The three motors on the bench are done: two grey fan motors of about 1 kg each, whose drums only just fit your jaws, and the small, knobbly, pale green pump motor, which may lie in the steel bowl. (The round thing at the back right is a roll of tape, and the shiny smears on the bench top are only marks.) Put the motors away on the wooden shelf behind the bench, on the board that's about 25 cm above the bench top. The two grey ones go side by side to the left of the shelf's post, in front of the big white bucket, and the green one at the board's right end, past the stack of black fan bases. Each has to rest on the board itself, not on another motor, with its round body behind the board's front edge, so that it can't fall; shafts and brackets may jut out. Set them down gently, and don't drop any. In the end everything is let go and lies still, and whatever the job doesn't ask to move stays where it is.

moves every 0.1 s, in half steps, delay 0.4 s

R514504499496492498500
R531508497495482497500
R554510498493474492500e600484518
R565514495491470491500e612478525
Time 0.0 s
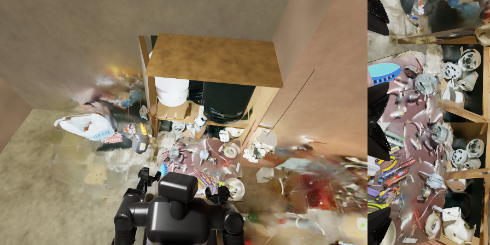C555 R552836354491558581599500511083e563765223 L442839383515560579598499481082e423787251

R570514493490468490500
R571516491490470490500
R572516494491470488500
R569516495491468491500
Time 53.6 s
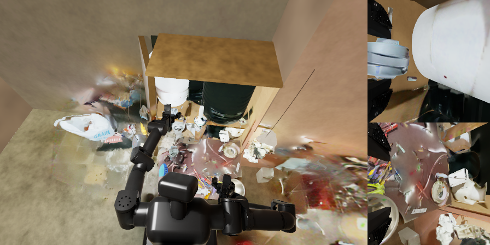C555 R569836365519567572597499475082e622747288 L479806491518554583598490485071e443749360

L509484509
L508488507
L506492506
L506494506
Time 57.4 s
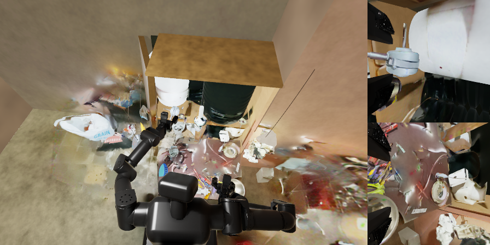C555 R569836365519567572597499475082e622747288 L475802479527537589596499472049e416764349

L503520499
L501514503502500501494
L504514505500500500495
L505516503
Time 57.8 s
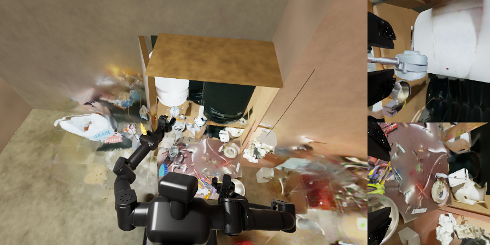C555 R569836365519567572597499475082e622747288 L474807479529535589595500470036e416767347

L502514505
L503510506
L504504505502500501469
L503496504503500499469
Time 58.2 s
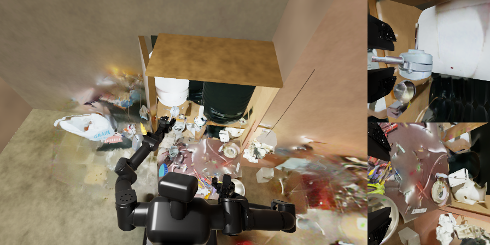C555 R569836365519567572597499475082e622747288 L473810479528535589595500470031e418768347

L502496501501500498478
L499496502500500500486
L499496502500500500486
L502496501501500498486
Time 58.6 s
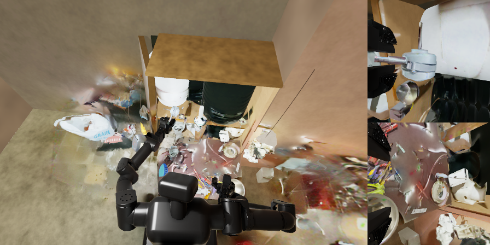C555 R569836365519567572597499475082e622747288 L474812480528535589595500470015e419768347

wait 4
L501496503497500501490
L503496504494500503490
L516496509494500503490
L529496514
L538496514498502499490
L542496512500504500490
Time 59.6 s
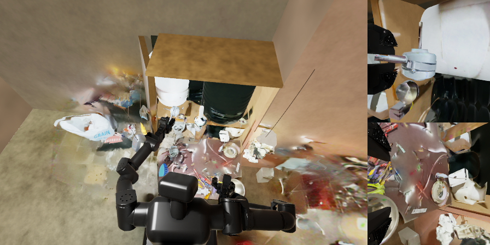C555 R569836365519567572597499475082e622747288 L474812480529536589595500470015e420767348

L542496512
L543498510500504500490
L545496506
L544496504
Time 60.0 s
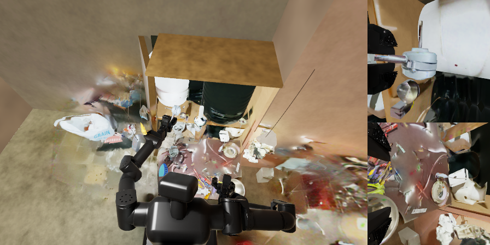C555 R569836365519567572597499475082e622747288 L479812483528538588595499470015e426765351

L546498500502504501490
L546498500
L546498500
L547498498
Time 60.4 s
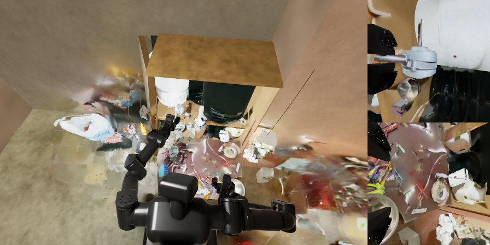C555 R569836365519567572597499475082e622747288 L486812484529539588595499469015e433763353

L531498497
L529498498
L526498498
L530498499
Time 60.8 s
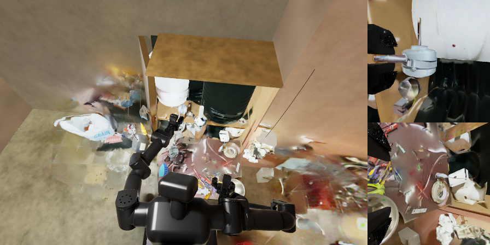C555 R569836365519567572597499475082e622747288 L493812485530538588595499468015e439762354

L522498498e512486507
L520498497e510486508
L519498499
L521498500501504503490
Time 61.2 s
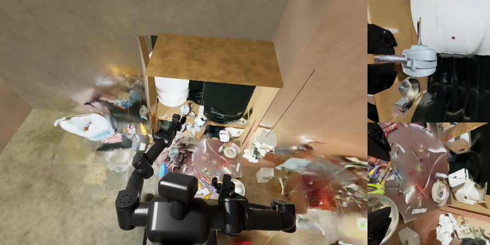C555 R569836365519567572597499475082e622747288 L497812485530538588595499468015e443761354

L523498499
L522498498
L515498497499502502522
L511498497500502500522
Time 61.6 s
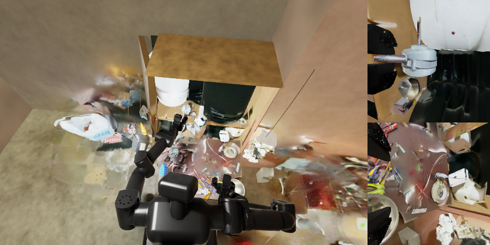C555 R569836365519567572597499475082e622747288 L500812484530538587595499467015e445759355

L507498499500502500519
L501504498499500502509
L501504498
L501504498
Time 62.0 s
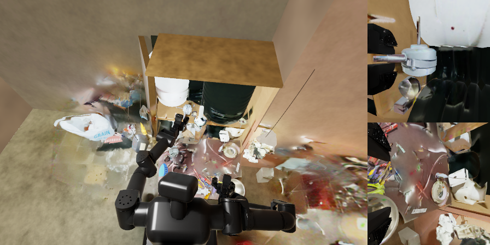C555 R569836365519567572597499475082e622747288 L502811485531538587594499467027e447758355

L498506499
L498504499
hold
hold
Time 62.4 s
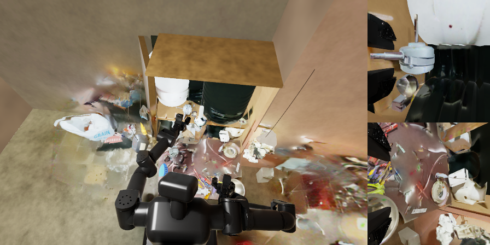C555 R569836365519567572597499475082e622747288 L503811484531538587594499466035e448758355

hold
hold
L490490476
L483480452
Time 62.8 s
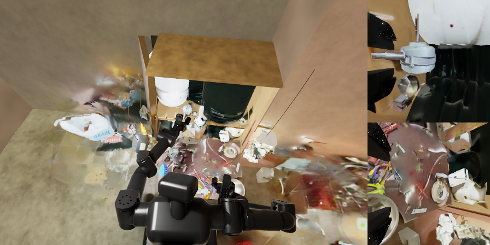C555 R569836365519567572597499475082e622747288 L503812484531538587594499466035e445759355

L475486434498498499509
L475496429496494500509
L479494431496494498507
L476500432494490499519
L472508430493486501517
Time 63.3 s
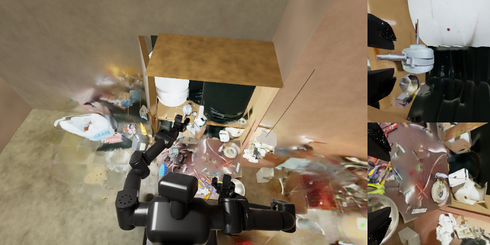C555 R569836365519567572597499475082e622747288 L499808477529538588595501468037e433763353

L476512432494484499513
L475518434493484501519
L476524432493486501515
L477524435495486502511
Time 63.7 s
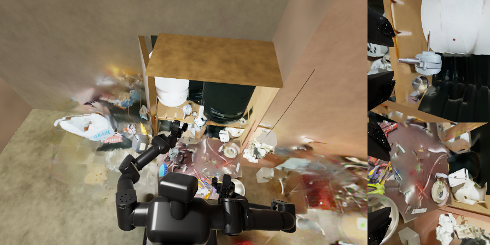C555 R569836365519567572597499475082e622747288 L494807463522541589597501476055e420769347

L479538438494488503513
L484546443494490503509e498536462
L484550443495488504506e502536460
L490558449494490506500
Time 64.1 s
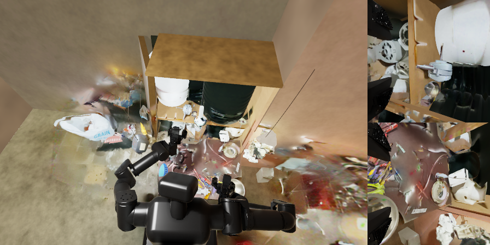C555 R569836365519567572597499475082e622747288 L488811450510545589599502488072e415774341

L497562455494494506500
L494564460496494507500
L494568460496494507500
L497572460496496507500
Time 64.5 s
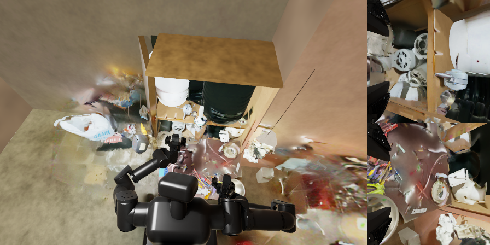C555 R569836365519567572597499475082e622747288 L485819441502547588600505495081e414779335

L496570461496496507500
L496570461495494509500e524526470
L496568461495494509500e526526469
L496570461496494507500
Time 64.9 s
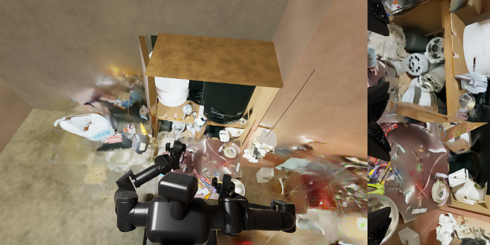C555 R569836365519567572597499475082e622747288 L483833433496549587599511499081e417784330

L491568475497494505500
L494562483497496505500
L495552488497498505500
L498542492
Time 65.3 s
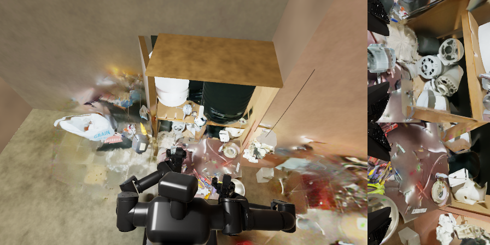C555 R569836365519567572597499475082e622747288 L482844427490551586599516502081e421787325

L499530493499498502500
L497522501
L499518506
L497514510
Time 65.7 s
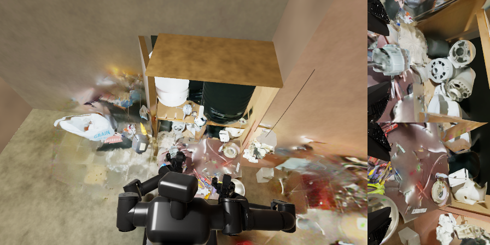C555 R569836365519567572597499475082e622747288 L481856424486551585598520504081e425790323

L498510512
L498508512
L499510511
L499510511
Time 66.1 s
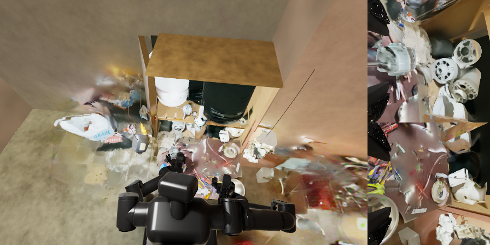C555 R569836365519567572597499475082e622747288 L480860424484552584598521505081e428790323

L498504508
L498500504e499494511
Le499494511
hold
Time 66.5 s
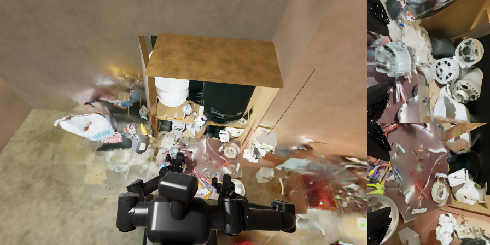C555 R569836365519567572597500475082e622747288 L480863426485552584598521505081e429790324

hold
hold
L494510515
L492518527
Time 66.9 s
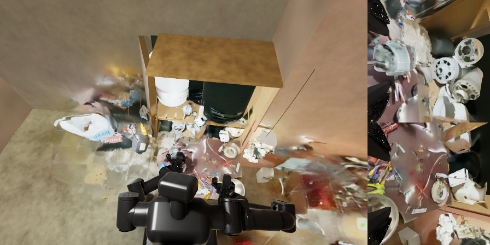C555 R569836365519567572597500475082e622747288 L480862426485551584598521505081e430789325

L496510520
L499506518500498500500
L500510521
L500508521
L500504516
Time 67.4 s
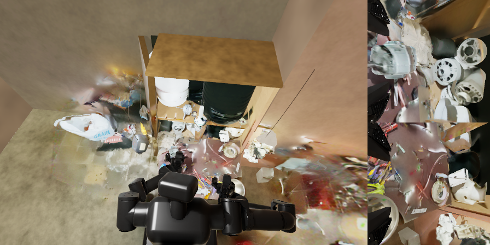C555 R569836365519567572597500475082e622747288 L478865430484552584598521505081e432789326

L502502513
L501502514
L501504514
L500504516
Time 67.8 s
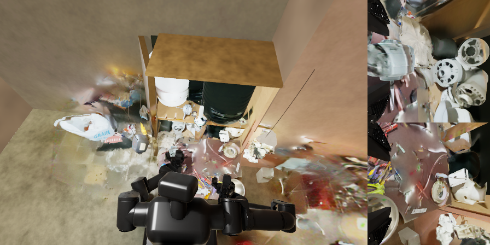C555 R569836365519567572597500475082e622747288 L478867433484552584598521506081e436788328

L500502512e510490515
L501498507500500500460e502492513
L504498502500502500460
L500500500500500500460
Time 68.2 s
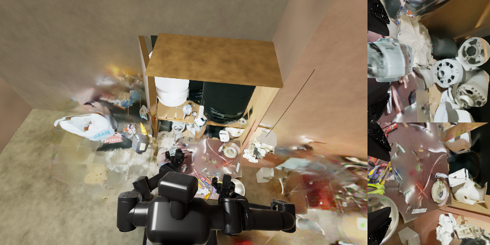C555 R569836365519567572597500475082e622747288 L477869435484552584598521506081e438787329

L500500500500500500460
L500500500500500500460
L500500500500500500460
hold
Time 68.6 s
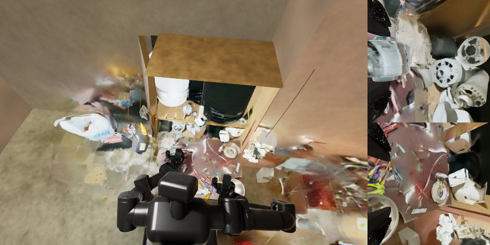C555 R569836365519567572597500475082e622747288 L478869436484552584598521506076e439786330

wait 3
L500474500
L500446500
L506404510504504500490
L514372519510508499490
L518356526513514498490
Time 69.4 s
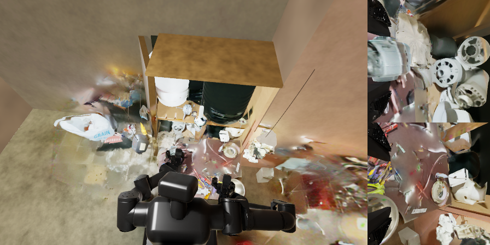C555 R569836365519567572597500475082e622747288 L477868435483553583597522506076e436786331

L513356526514516499490
L509358525515518502490
L512356525516522500490
L513352526518524501490e447468509
